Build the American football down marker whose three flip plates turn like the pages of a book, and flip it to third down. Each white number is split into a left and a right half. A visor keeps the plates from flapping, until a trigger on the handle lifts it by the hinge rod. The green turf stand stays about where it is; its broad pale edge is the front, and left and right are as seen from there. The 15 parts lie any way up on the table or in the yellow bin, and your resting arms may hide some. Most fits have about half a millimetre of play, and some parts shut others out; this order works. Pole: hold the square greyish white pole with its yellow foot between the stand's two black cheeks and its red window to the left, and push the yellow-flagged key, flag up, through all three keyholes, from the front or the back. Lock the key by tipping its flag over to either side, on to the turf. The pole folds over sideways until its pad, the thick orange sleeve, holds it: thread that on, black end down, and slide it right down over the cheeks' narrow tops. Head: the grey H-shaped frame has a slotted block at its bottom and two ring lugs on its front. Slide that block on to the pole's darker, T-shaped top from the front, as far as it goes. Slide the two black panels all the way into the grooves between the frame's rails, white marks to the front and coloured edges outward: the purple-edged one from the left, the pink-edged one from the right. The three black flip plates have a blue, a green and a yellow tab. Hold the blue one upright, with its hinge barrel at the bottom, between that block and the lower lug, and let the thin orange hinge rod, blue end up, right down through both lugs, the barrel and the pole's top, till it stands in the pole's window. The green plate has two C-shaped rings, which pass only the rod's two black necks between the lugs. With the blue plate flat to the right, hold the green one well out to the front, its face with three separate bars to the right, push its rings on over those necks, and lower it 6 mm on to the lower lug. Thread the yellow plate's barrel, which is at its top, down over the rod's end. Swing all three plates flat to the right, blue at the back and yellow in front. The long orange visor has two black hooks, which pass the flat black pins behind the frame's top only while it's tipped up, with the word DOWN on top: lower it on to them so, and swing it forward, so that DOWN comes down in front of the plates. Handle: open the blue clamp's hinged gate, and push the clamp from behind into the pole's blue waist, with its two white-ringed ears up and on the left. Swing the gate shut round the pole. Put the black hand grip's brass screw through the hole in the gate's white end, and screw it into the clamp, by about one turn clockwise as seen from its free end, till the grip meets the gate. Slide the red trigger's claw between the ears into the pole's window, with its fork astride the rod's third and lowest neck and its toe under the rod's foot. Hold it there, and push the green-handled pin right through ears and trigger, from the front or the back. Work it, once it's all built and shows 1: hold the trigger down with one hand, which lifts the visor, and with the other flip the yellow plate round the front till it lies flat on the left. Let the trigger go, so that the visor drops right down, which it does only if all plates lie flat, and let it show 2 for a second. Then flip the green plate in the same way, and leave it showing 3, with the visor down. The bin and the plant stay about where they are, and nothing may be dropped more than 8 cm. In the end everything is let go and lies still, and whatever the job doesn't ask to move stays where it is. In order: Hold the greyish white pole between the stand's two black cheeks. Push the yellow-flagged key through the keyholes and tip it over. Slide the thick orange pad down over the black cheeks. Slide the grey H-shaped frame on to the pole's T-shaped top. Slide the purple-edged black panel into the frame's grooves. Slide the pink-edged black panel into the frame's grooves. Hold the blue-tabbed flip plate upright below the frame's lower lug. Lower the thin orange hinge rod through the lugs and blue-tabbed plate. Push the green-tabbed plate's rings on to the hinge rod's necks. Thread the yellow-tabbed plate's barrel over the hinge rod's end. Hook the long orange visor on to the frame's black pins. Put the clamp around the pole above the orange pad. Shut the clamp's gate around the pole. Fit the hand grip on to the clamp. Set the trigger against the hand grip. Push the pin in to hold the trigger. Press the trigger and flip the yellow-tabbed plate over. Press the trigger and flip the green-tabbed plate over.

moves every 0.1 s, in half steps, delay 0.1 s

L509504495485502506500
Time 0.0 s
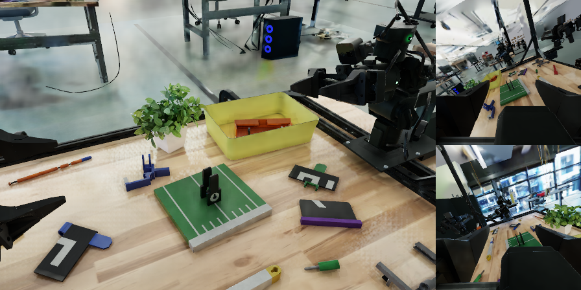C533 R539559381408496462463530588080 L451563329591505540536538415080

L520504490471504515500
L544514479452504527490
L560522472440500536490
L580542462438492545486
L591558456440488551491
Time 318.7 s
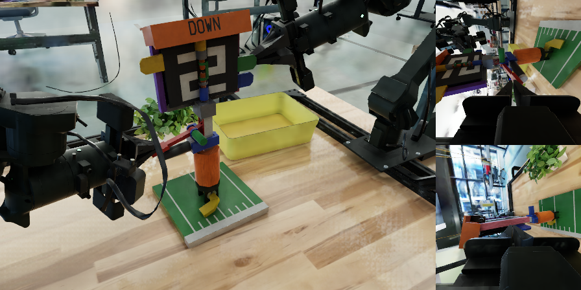C533 R513545376409536479535593508000 L477572355561523575478597488000

R514500448499520498500
R509500447498520501500
R501500446498520501500
R494500445500520500500
R485498448500520500500
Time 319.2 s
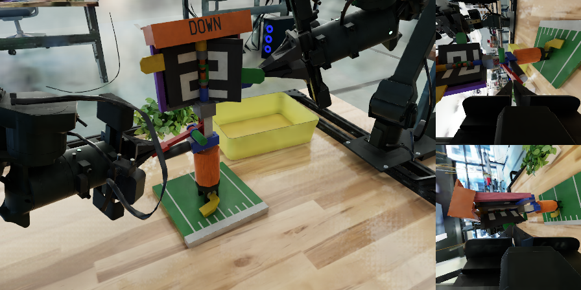C533 R515545362407536495536593502000 L477572355561523575478597488000

R479500450500520500500
R471500452500522500500
R465500458500522500500
R458500464500520500500
R456498469498520501500
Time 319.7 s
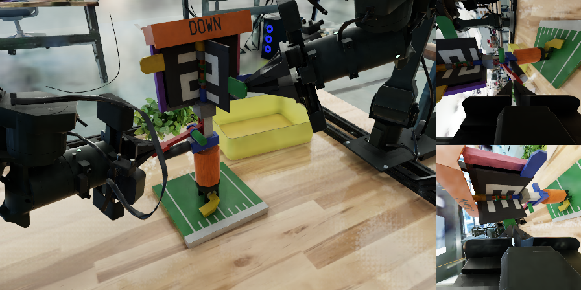C533 R507546351407536512536593496000 L477572355561523575478597488000

R451500477500520500500
R447500482500520500500
R443500492500520500500
R443498498500522500500
R446500508500522500500
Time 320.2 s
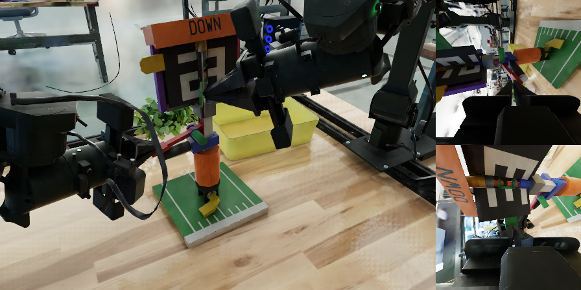C533 R495546347410536526535593491000 L477572355561523575478597488000

R446500514500522500500
R447498524501522502500
R450500529501522502500
R464500527500518500500
R477500521500512500500
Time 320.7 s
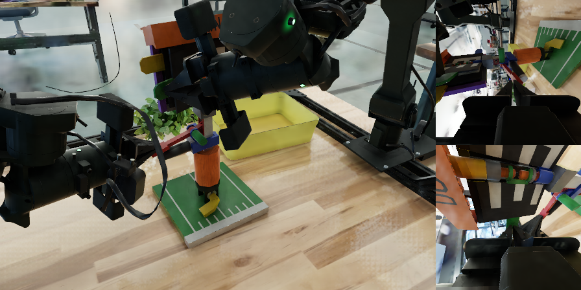C533 R481546353417535544532594485000 L477572355561523575478597488000

R487498519500510500500
R485500519500510500500
R491498513
R497500505
R507500488
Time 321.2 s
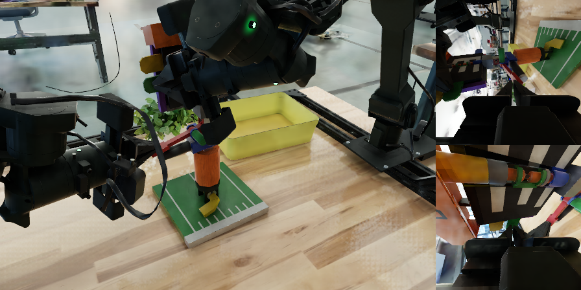C533 R479546356420535549530594482000 L477572355561523575478597488000

R511500480
R512500476
R512500478
R507502488
R503500497
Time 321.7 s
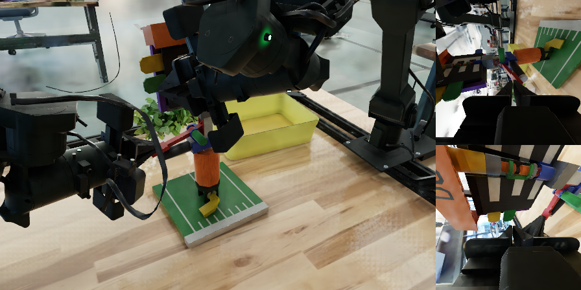C533 R481546351420535548531594483000 L477572355561523575478597488000

hold
hold
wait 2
L498488501
L498480501
L500470500
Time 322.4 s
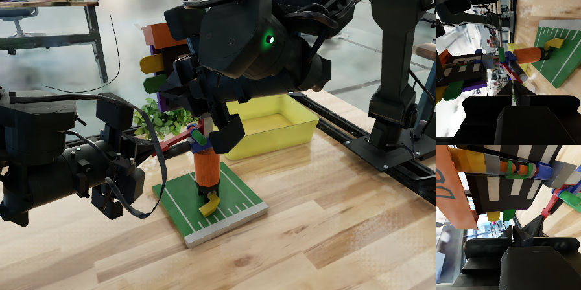C533 R481546351420535549531594482000 L476571355561524575477597488000

L502470499
L502468501
L504470501
L502480501
L502492499
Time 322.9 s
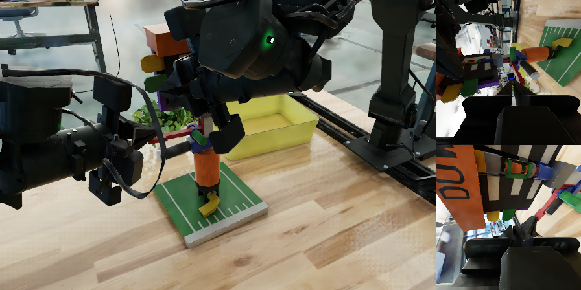C533 R481546351420535549531594483000 L477564356561524575477597488000

hold
L500496500
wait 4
R521492502511490495500 L492486494490500488500
R542480507519480488500 L483476491481500478500
R573474516538466480500 L467464479464502463500
R596472528547458476500 L456456469452504451500
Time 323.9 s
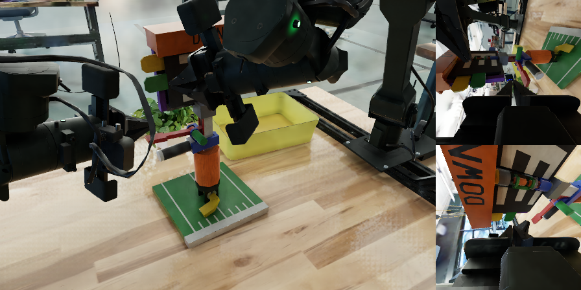C533 R487543352418535544537593495000 L475560354563524574488597479000

R606482542555450473500 L445458462445504447500
R604490555555446473500 L440462459441504447500
R597504567554444478500 L435472455439504449500
R592512573553442480500 L433480449438504452500
R587524570552440485500 L434490444436504452540
